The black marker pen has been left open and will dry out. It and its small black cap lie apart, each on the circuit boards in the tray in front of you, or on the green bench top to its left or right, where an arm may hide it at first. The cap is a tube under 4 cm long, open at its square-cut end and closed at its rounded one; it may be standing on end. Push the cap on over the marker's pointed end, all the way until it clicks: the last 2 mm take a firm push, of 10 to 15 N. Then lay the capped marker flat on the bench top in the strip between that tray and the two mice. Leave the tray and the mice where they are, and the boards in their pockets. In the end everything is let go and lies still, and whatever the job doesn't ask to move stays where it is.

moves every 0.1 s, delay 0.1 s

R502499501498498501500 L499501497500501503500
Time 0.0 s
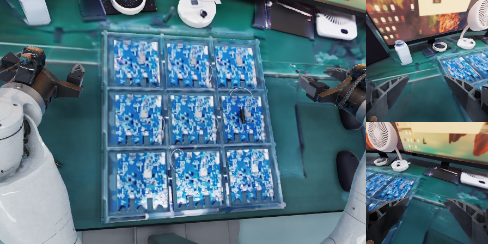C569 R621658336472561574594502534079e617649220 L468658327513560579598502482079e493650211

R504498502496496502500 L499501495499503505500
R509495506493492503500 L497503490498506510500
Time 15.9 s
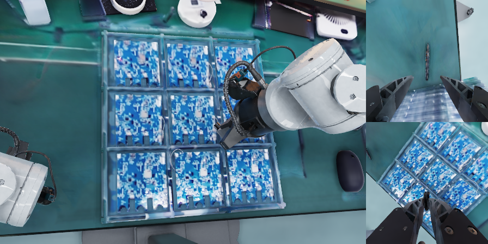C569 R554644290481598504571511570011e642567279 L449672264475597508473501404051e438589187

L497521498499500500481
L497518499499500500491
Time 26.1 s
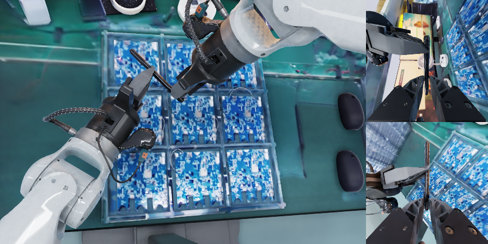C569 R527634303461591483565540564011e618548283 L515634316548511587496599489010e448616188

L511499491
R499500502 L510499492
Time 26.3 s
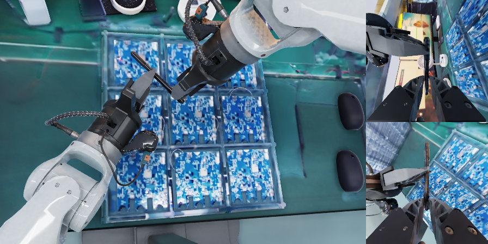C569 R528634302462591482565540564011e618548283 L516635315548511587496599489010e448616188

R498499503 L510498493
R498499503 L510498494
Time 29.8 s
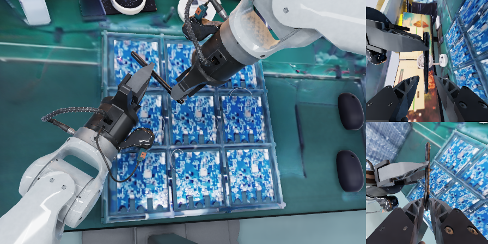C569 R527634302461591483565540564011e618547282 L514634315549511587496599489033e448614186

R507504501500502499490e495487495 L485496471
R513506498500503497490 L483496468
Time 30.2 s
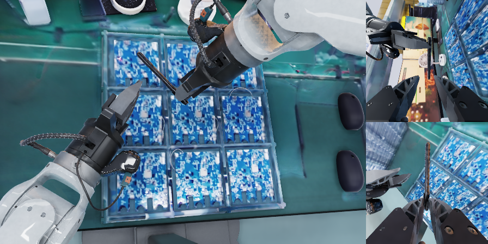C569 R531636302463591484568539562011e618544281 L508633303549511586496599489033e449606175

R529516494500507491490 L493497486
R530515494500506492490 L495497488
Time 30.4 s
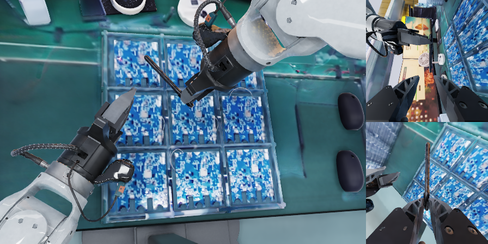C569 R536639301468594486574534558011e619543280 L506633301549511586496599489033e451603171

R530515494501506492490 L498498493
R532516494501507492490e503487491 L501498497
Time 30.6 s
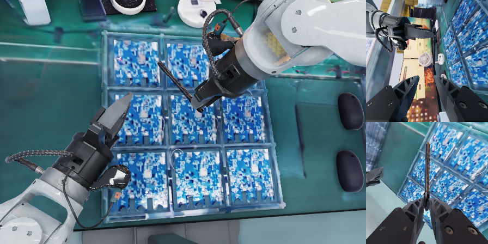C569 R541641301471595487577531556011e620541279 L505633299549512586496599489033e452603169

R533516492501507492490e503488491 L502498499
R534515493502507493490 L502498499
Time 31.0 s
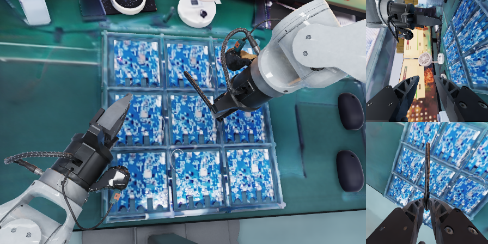C569 R555649298481598493586520548011e623538275 L505632299549512586496599489033e452602169

R534513492502506495490 L502499499
R535512492502506495490
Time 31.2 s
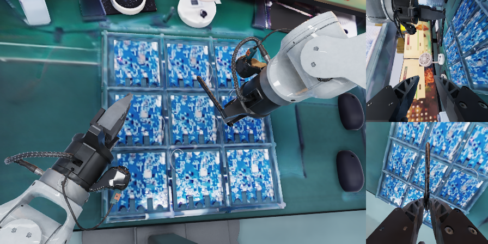C569 R560651298484598495588517545011e625537274 L505632299549511586496599489033e452602169

R534511492502506496490
R535511493503506497490e526505489
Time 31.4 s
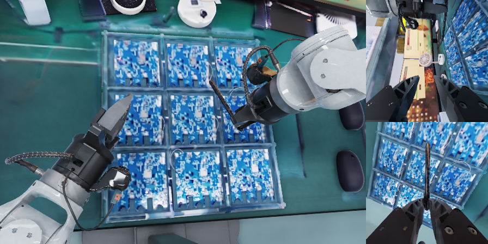C569 R569653296487599498590513541011e630537272 L505632299549511586496599489033e452602169

R536510492503506497490e529507488
R533509491502506498490
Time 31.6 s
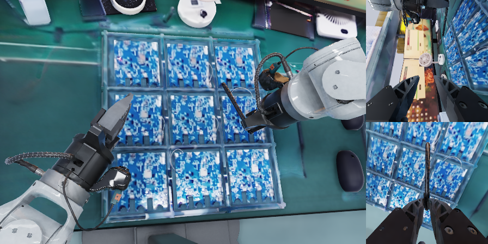C569 R576656295489599501592510537011e635538270 L506632299549511586496599489033e452602169

R534509491503506499490
R535509492503506499490
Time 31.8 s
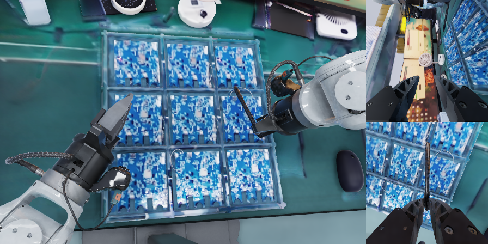C569 R583657294490599504594508534011e641540267 L506632299549511586496599489033e452602169

R535508491503506499490
R535508493504506499490e531511476
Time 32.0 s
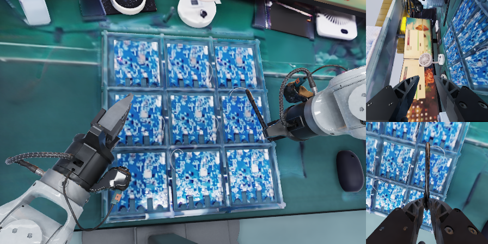C569 R588659293491599506595507531011e645541264 L506632299549511586496599489033e452602169

R535508492503506500490e533514473
R532508492503506501490
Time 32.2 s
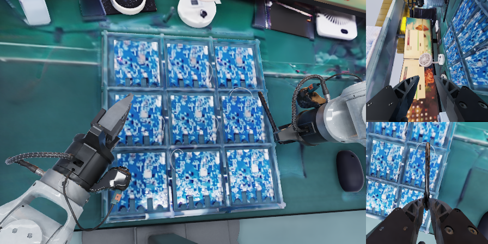C569 R597661292492599510596505527011e653544258 L506632299549511586496599489033e452602169

R533509494503506500490
R534509495503506500490
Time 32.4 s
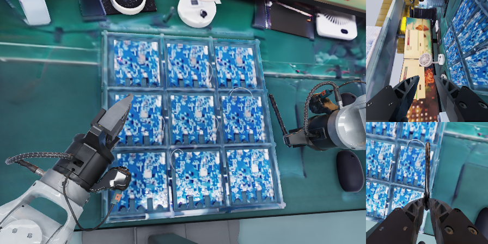C569 R604663291493599512597504524011e659546253 L506632299549511586496599489033e452602169

R534509495503506500490
R532511495503507500490
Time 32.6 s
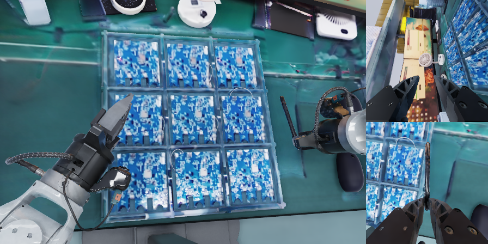C569 R612665291494599515598503520011e663549247 L506632299549511586496599489033e452602169

R531512497503507500490
R529512497502507500490
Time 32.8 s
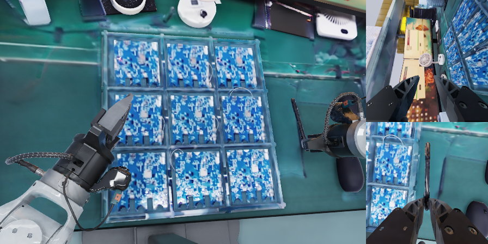C569 R619667291496598518599501515011e666550243 L506632299549511586496599489033e452602169

R527517499502507500490
R525523500502506500490
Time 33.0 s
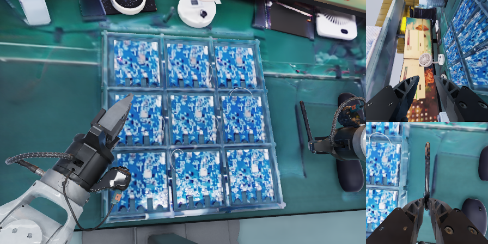C569 R625670291498598520599500511011e667552241 L506632299549511586496599489033e452602169

R515518498501504500490
R505519497
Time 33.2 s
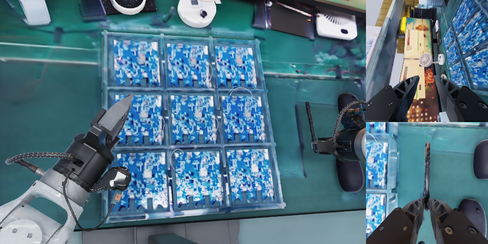C569 R629674291499598521600499507011e668554240 L506632299549511586496599489033e452602169

R501524499
R502523498
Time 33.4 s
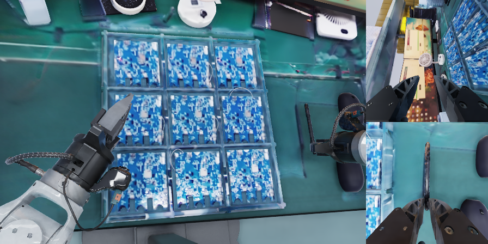C569 R629678291499598522600500508011e669558241 L506632299549511586496599489033e452602169

R501518497
R500511499
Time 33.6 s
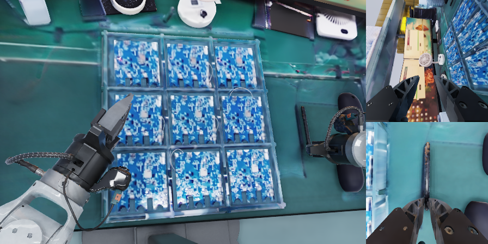C569 R629681291499598521600500507011e670561242 L506632299549511586496599489033e452602169

R500507499
R500503500
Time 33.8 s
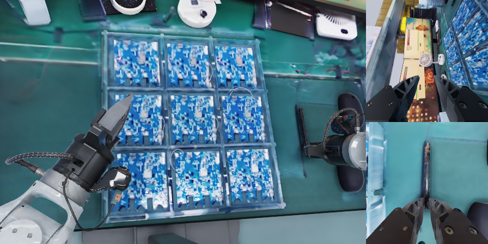C569 R629684291498598521600500507011e670563242 L506632299549511586496599489033e452602169

hold
R501500500500500500520
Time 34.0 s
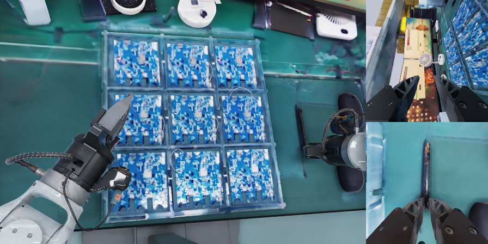C569 R629684291499598521600500507011e670563242 L506632299549511586496599489033e452602169

R501500500500500500520
R501500500501500500515
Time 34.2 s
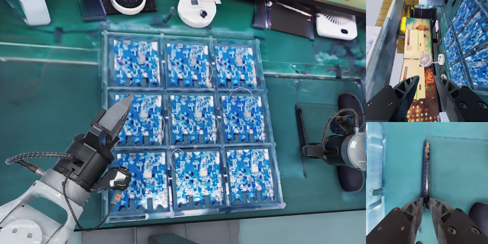C569 R629684291499598521600500507027e670563242 L506632299549511586496599489033e452602169

hold
hold
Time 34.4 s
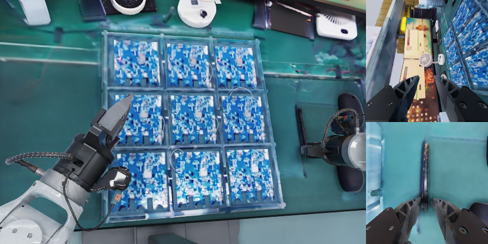C569 R630684291499598521600499507029e670563242 L506632299549511586496599489033e452602169

R498500500
hold
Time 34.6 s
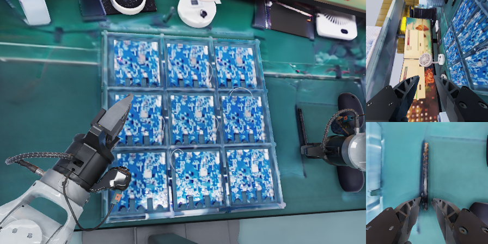C569 R629684291499598522600499507029e670562242 L506632299549511586496599489033e452602169

R499494499
R499488498
R499477499
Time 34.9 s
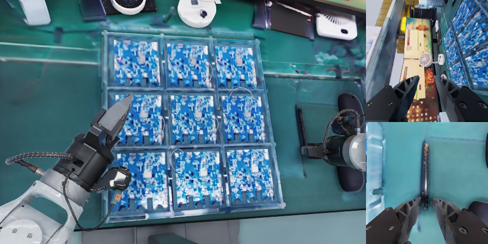C569 R629682290499598521600500507029e670561242 L506632299549511586496599489033e452602169

R499472499
R500474500
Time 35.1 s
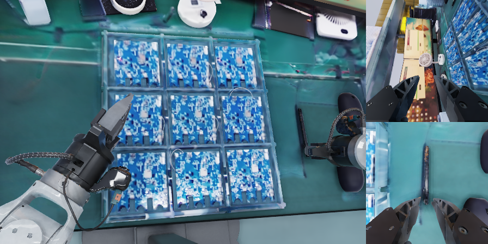C569 R629676290499598521600500507029e669555240 L506632299549511586496599489033e452602169

R501479500
R501483499
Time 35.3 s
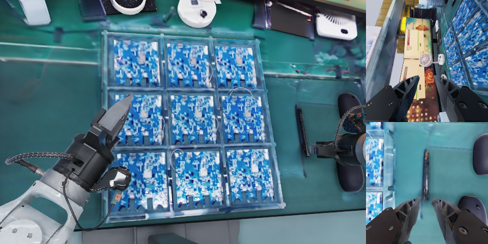C569 R629672289499598521600500507029e667550239 L506632299549511586496599489033e452602169

R500486500
R500489499
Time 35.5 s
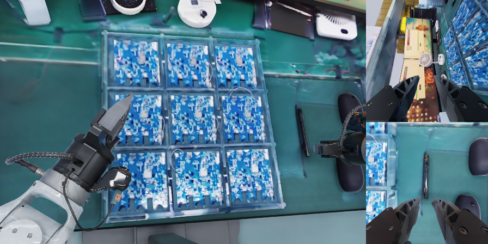C569 R629669289499598521600500507029e666547238 L506632299549511586496599489033e452602169

R499491499
R499493499
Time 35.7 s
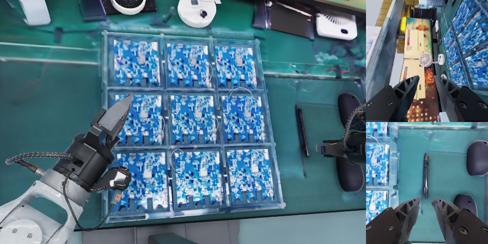C569 R629668289499598522600500507029e665545237 L506632299549511586496599489033e452602169

R499495500
R500495500e495491501
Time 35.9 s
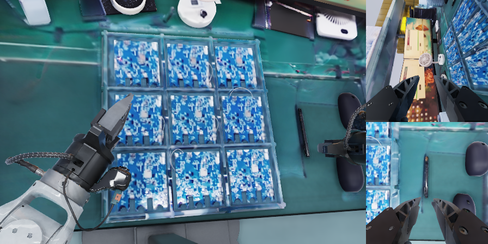C569 R629666289499598522600499507029e664543237 L506632299549511586496599489033e452602169

R500494499e494491500
R500494499
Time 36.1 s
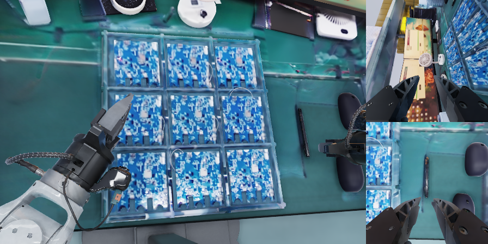C569 R629665289499598522600499507029e664542237 L506632299549511586496599489033e452602169

R499496499
R499498500
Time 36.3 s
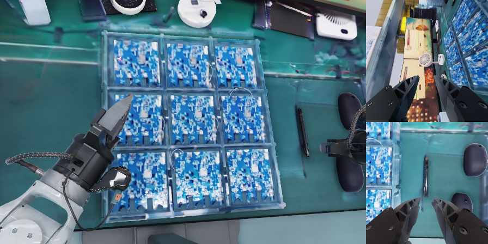C569 R629664289499598522600499507029e663541236 L506632299549511586496599489033e452602169

hold
hold
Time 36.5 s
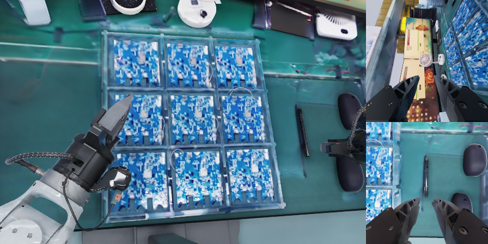C569 R629664289499598522600499507029e663541236 L506632299549511586496599489033e452602169

hold
hold
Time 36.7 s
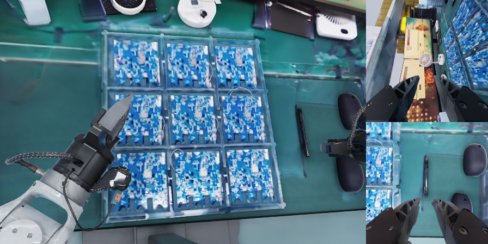C569 R629664289499598522600500507029e663541236 L506632299549511586496599489033e452602169

hold
hold
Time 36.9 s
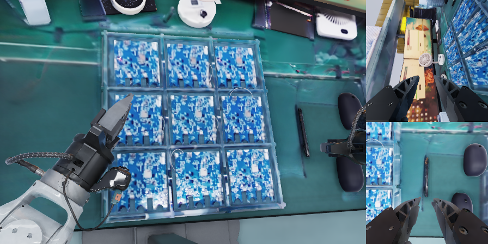C569 R629664289499598522600500507029e663541236 L506632299549511586496599489033e452602169

hold
hold
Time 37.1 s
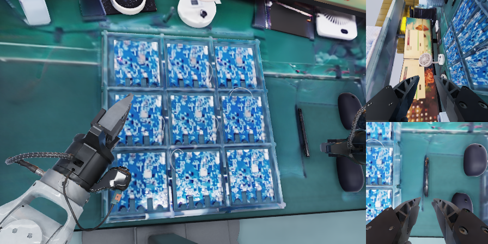C569 R629664289499598522600500507029e663541236 L506632299549511586496599489033e452602169

hold
hold
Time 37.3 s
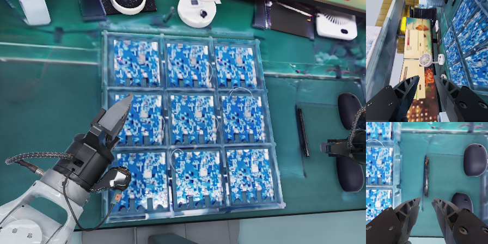C569 R629664289499598522600500507029e663541236 L506632299549511586496599489033e452602169

hold
hold
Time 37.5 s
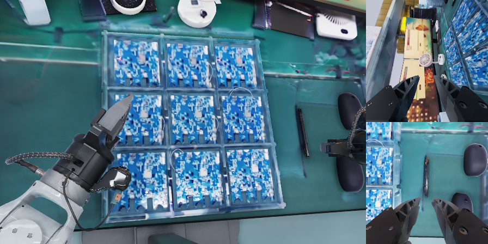C569 R629664289499598522600500507029e663541236 L506632299549511586496599489033e452602169

done
